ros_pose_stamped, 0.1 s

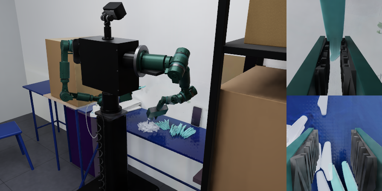R 454 56 42, 35 54 -77, 88 -48 6, 27. L 376 139 301, 70 -69 21, -7 -35 -94, 10. Camera -1037 -1085 920, 72 60 -34, 64 -77 0
right_pose: {position: {x: 0.4544, y: 0.0564, z: 0.0418}, orientation: {x: -0.804, y: -0.487, z: -0.306, w: 0.151}}
right_gripper: {position: 0.0266}
left_pose: {position: {x: 0.3761, y: 0.1389, z: 0.3008}, orientation: {x: -0.326, y: 0.539, z: -0.753, w: 0.189}}
left_gripper: {position: 0.0095}

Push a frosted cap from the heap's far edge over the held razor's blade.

right_pose: {position: {x: 0.4552, y: 0.0557, z: 0.0385}, orientation: {x: -0.805, y: -0.484, z: -0.307, w: 0.151}}
right_gripper: {position: 0.0270}
left_pose: {position: {x: 0.3765, y: 0.1387, z: 0.3020}, orientation: {x: -0.326, y: 0.539, z: -0.753, w: 0.189}}
left_gripper: {position: 0.0000}
